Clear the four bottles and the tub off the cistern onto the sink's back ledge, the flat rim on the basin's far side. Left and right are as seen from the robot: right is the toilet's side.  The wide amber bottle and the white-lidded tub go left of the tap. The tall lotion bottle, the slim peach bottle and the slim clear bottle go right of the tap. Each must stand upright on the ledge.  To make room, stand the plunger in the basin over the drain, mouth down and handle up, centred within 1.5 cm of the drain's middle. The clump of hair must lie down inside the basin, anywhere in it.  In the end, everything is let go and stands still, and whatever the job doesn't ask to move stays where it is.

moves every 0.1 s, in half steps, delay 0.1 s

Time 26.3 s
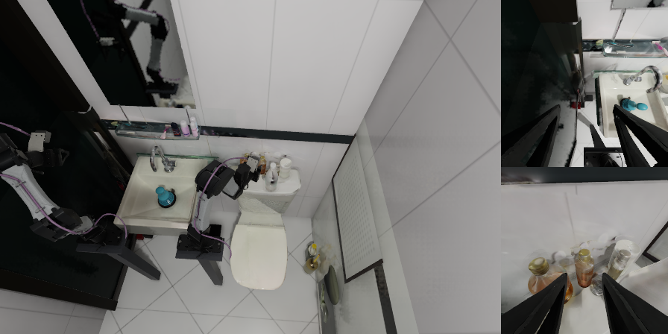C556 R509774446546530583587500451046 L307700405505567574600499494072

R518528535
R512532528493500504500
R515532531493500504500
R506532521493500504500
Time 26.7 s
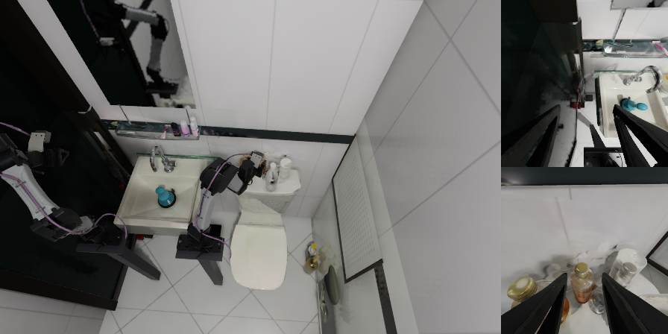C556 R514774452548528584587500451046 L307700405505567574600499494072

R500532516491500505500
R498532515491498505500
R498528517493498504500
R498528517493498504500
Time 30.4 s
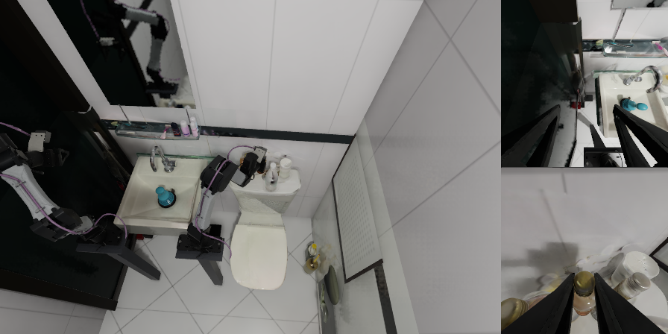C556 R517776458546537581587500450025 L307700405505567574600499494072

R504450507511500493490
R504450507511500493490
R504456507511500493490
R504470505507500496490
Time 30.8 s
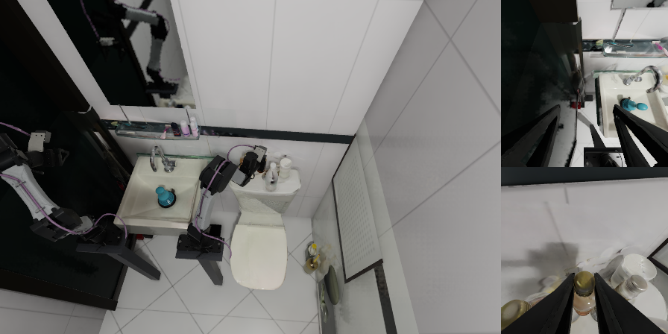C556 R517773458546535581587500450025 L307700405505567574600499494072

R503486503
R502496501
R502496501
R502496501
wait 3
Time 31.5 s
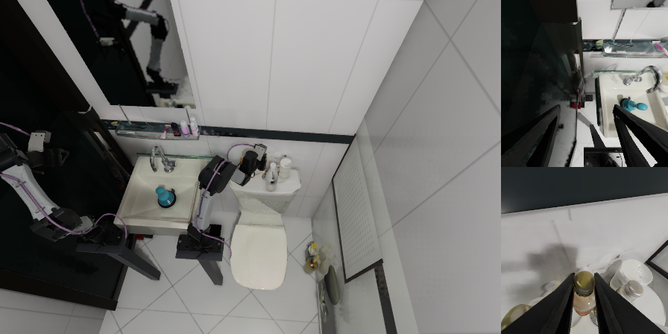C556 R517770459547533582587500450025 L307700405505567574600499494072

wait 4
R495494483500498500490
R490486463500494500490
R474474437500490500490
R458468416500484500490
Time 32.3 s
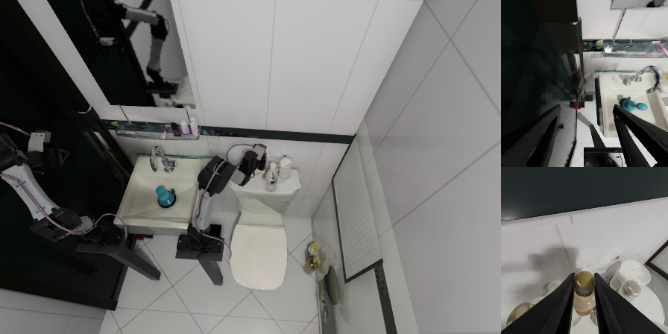C556 R516768457546532583587500451025 L307700405505567574600499494072

R439470413498478499490
R421474422498472499490
R391484443496466499490
R369496455494464502490
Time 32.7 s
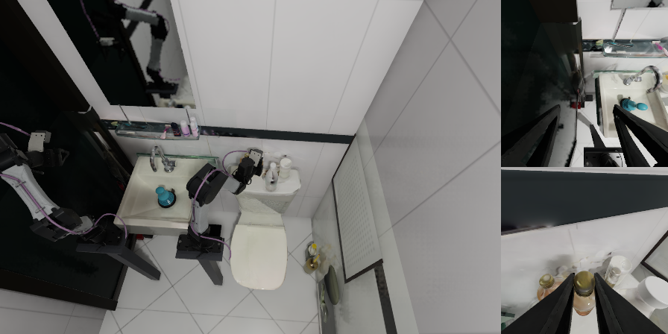C556 R510759443541529586590500457025 L307700405505567574600499494072

R347504474492460502490
R333510488491458505490
R332516501489460505490
R336520506487464504490
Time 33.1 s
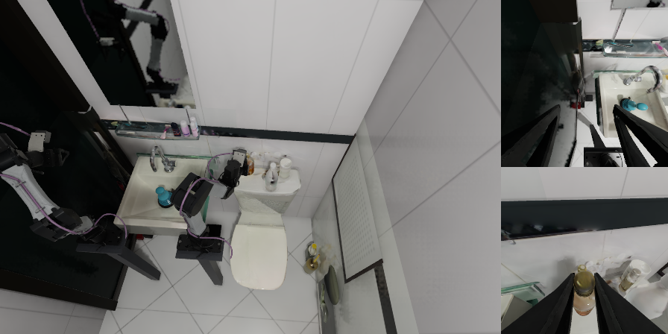C556 R487752441525525594597499475025 L307700405505567574600499494072

R342526506485466504490
R349532502483472505490
R356534498483474505490
R358536498482476503490
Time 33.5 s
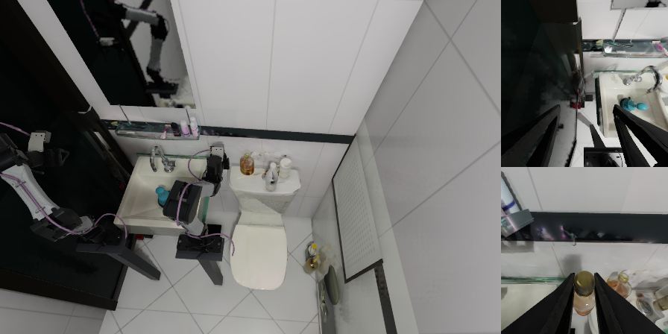C556 R459747445503524597600498498025 L307700405505567574600499494072

R361538501482476503490
R363536507482478501490
R370532519485480500490
R376526532487480499490
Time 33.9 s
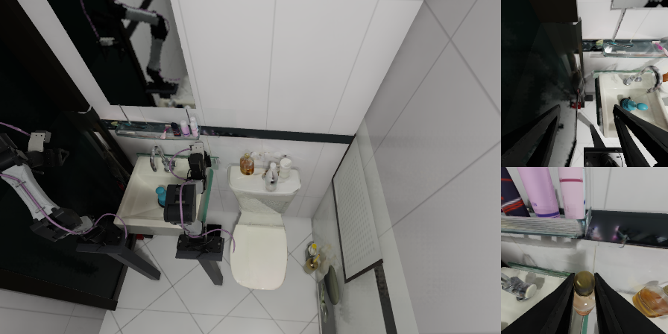C556 R433747447485526595599499516025 L307700405505567574600499494072

R394538536487482499490
R405546532487484497490
R424558525487488497490
R436562522489490497490
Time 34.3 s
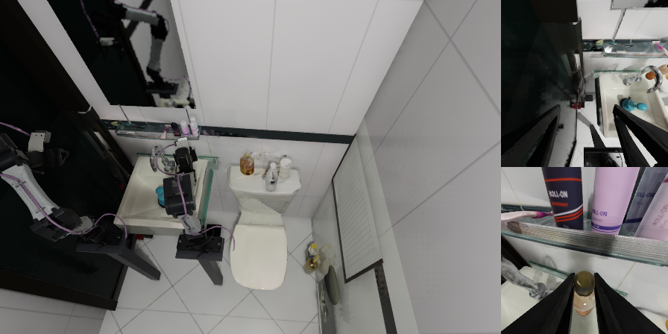C556 R414748452473528592596499528025 L307700405505567574600499494072

R459564516491494498490
R476562511494498500490
R489546507
R495534504
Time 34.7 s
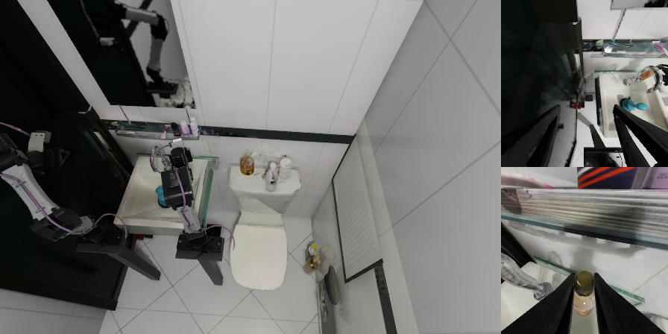C556 R407755455469531590595500533025 L307700405505567574600499494072

R498526501
R498526499
R498538499493500498490
R499546496493500496490
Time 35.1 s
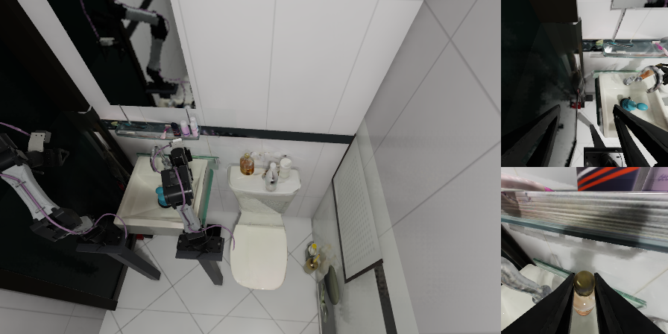C556 R407754455469528591595500532025 L307700405505567574600499494072

R499548496493500496490
R498542494493500498490
R500534494
R500532492493500498490
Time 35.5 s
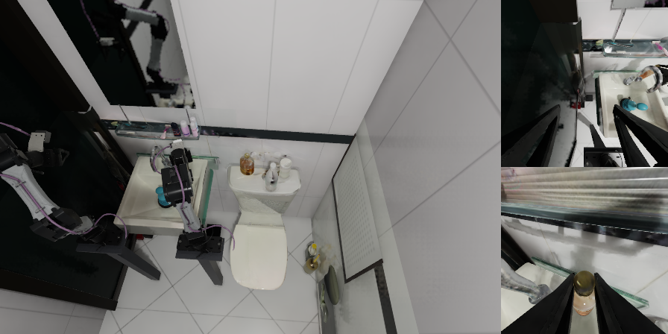C556 R407757456469529591595500532025 L307700405505567574600499494072

R500532492493500498490
R502532491493500498490
R502534491493500498490
R501536489493500496490
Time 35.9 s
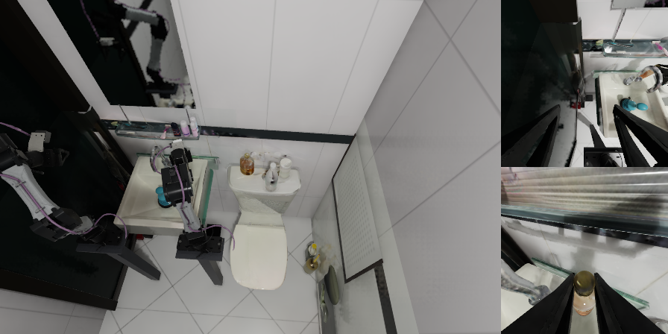C556 R407757456469528591595500532025 L307700405505567574600499494072

R501534489491500496490
R502524491493500498490
R501512496
R501508498
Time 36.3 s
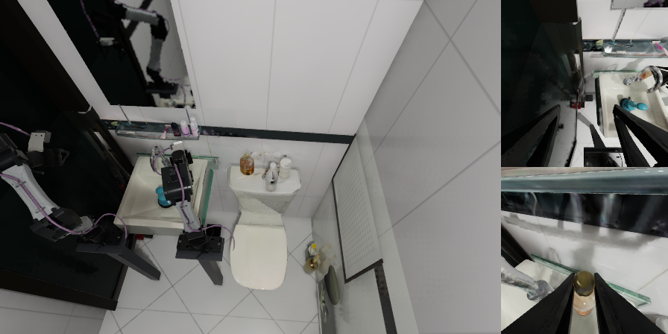C556 R407760455469531590595500532025 L307700405505567574600499494072

R501506498
R499506498
R499506498
R501506498
R501506498
R501506498
R501506498
R499506498
R499506498
R500506500
R502506499
R500504500
R500504500
R502504499
R500504500
R500504500498500499534
R500504500498500499534
R500504500498500499527
hold
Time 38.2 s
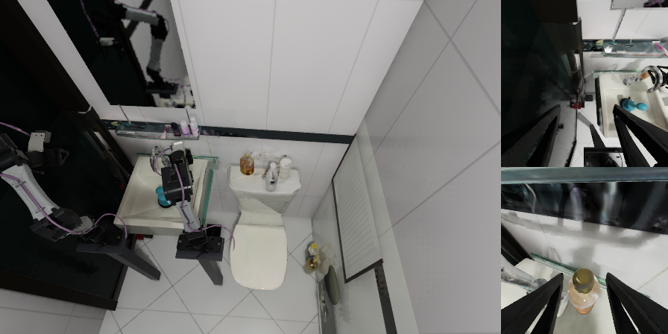C556 R407761455469532590595500532057 L307700405505567574600499494072

hold
R501494502
R504488493
R507482481
R517472464
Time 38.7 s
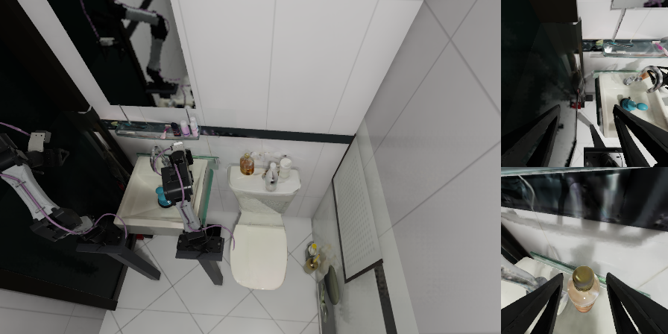C556 R407762454470533589595500532057 L307700405505567574600499494072

R527458447504502501500
R544444440507508502500
R557442437507512502500
R577462448504520501500
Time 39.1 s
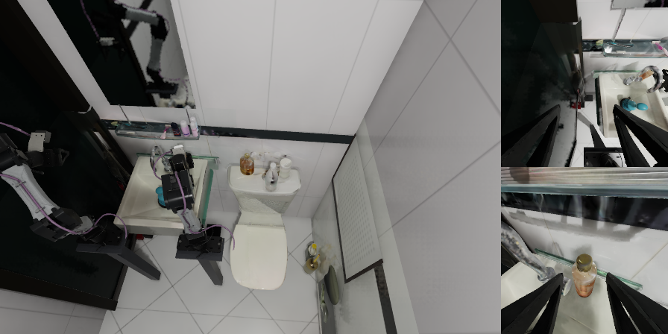C556 R410757446470533590595500532057 L307700405505567574600499494072

R590480457500526500500
R607500466498532501500
R620508467496538501500
R635504465498542501500
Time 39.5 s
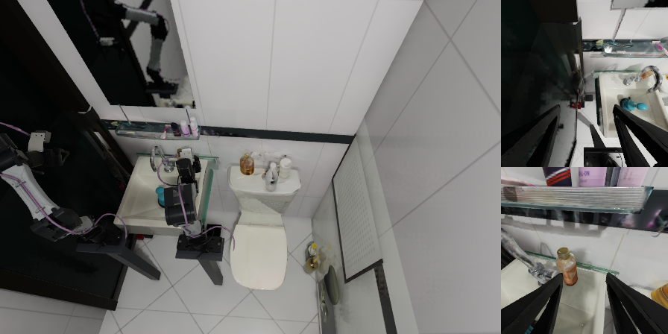C556 R424755440483532593598499518057 L307700405505567574600499494072

R643498461501546502500
R644492458502546501500
R644494456502546501500
R642496457501544502506
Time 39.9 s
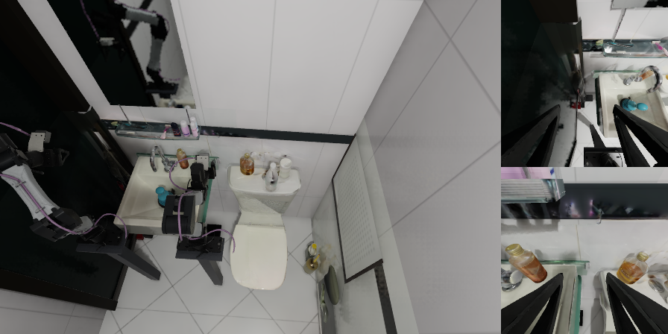C556 R448755434507533594600499493057 L307700405505567574600499494072

R641498455501544502506
R639498455501542502505
R635500456501542502500
R631498458500540500500
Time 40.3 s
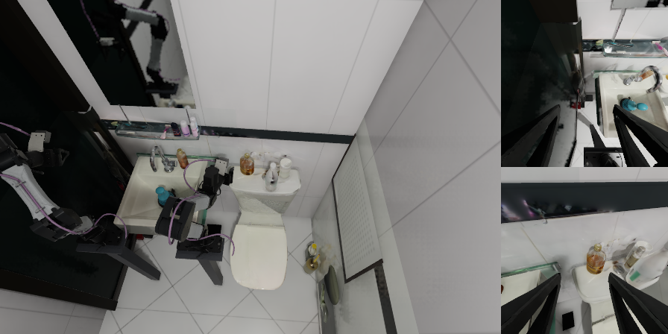C556 R474756427533534588594499465064 L307700405505567574600499494072

R630498460500538500500
R625488465504536499500
R618474470508534498500
R604470486509528495500
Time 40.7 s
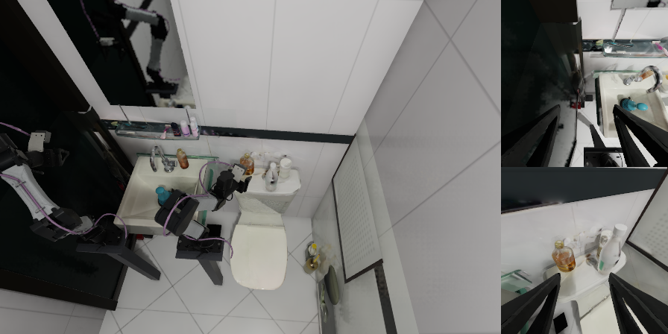C556 R495760418553539575582499443065 L307700405505567574600499494072

R597472498509522493500
R583478515509516493500
R571480526511510493500
R554478529511506493500
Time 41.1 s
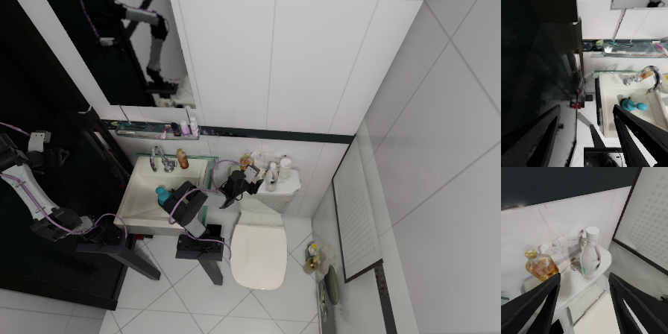C556 R509761417562540568574499433065 L307700405505567574600499494072

R541474528511504493500
R528468519511502493500
R520468511511502493500
R514470506511502493500
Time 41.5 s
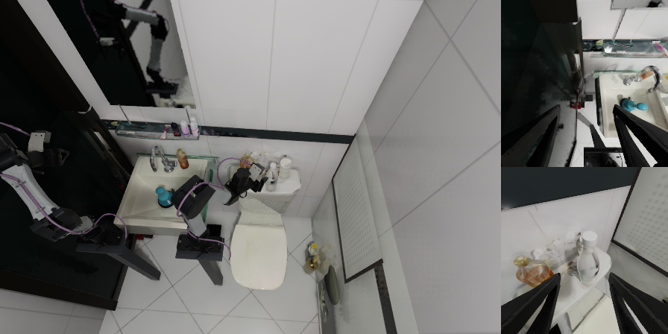C556 R514762420563539567574499432065 L307700405505567574600499494072

R514474505509502493500
R514476505509502493500
R511478503507502496500
R511480503507502496500
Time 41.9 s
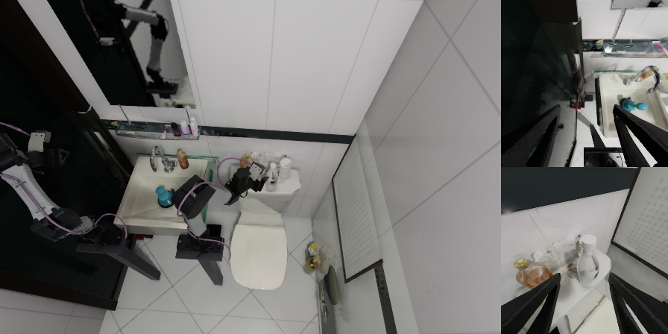C556 R515761420563538568573499432065 L307700405505567574600499494072

R507482504505500496500
R505488503
R501494502
hold
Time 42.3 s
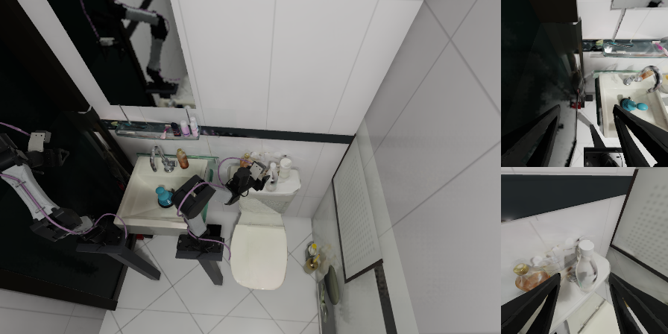C556 R516758421565535568573499431065 L307700405505567574600499494072

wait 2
R519508517
R536516534
R536516532
R531518529
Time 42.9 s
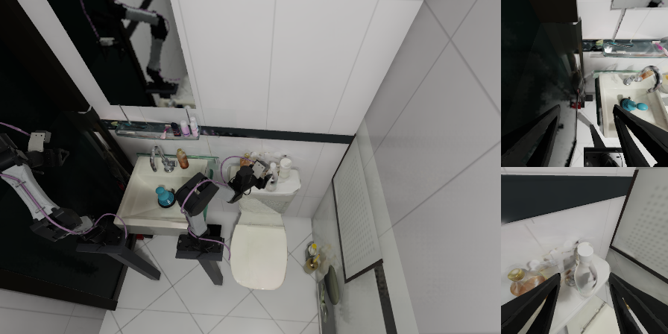C556 R520759424565535568572499431065 L307700405505567574600499494072

R526514526
R527512530
R518512522
R513512517
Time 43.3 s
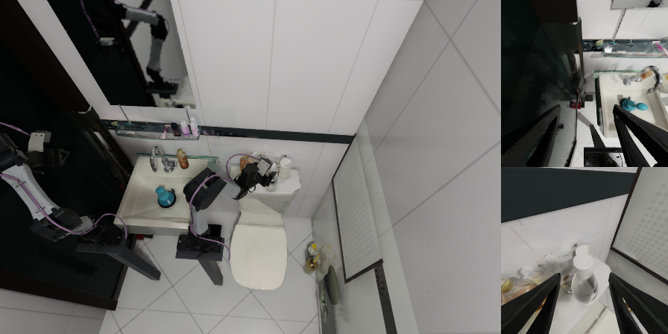C556 R525761428565534568572500431065 L307700405505567574600499494072

R511510516
R513512517
R511514516
R508514512
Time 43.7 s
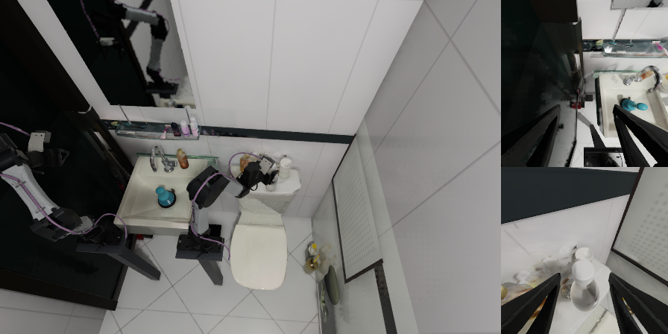C556 R527761431565534568572500431065 L307700405505567574600499494072

R507514511
R508514512
R507514511
R504512507
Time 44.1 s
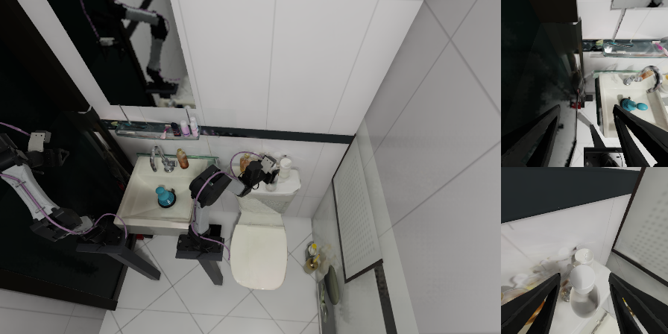C556 R529762432565534568572500431065 L307700405505567574600499494072

R499510504
R499510502
R499510502
R498510501
R498510501
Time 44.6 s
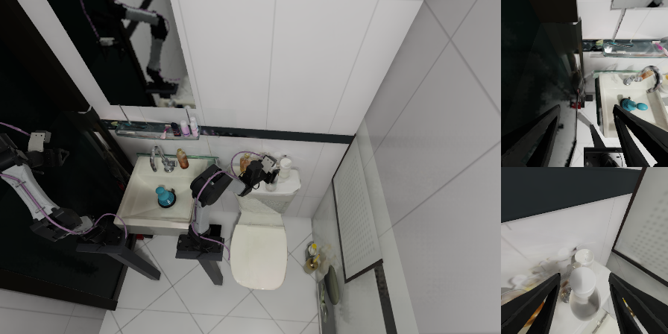C556 R529763433565534568572500431065 L307700405505567574600499494072

R498506501
R500504500
hold
hold
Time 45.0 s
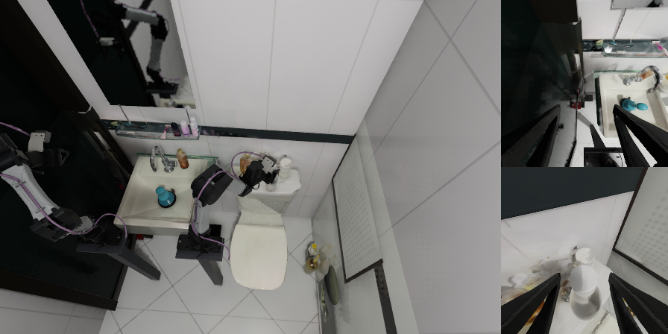C556 R529764433564535568573500431065 L307700405505567574600499494072

hold
R500500500500500500460
R500500500500500500460
R500500500500502500460
R500500500500502500472
